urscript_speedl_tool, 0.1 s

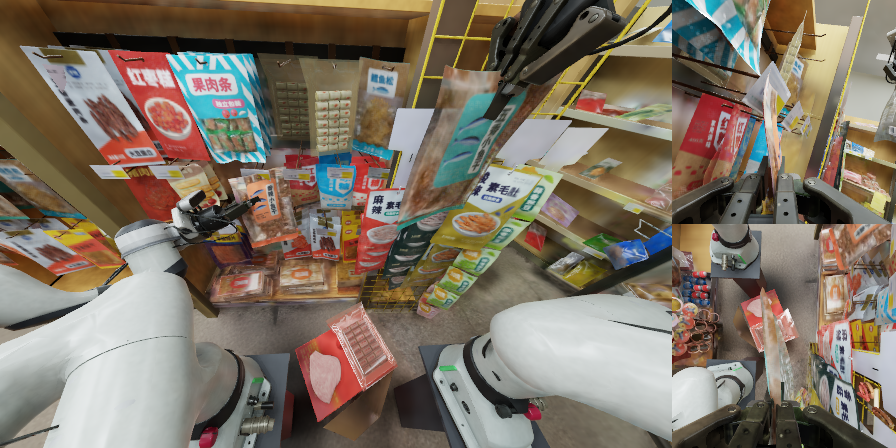R 209 56 287, -17 99 -2, -10 0 100, 4. L -242 370 485, 89 -29 36, 26 -32 -91, 10. Camera 1217, 2 70 72, 100 -3 0

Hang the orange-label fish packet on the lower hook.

speedl(in_tool([0.000, 0.000, 0.000, 0.00, 0.00, 0.00]), a=5) # right
rq_move(255) # right
speedl(in_tool([0.000, 0.000, 0.000, 0.00, 0.00, 0.00]), a=5) # left
rq_move(228) # left
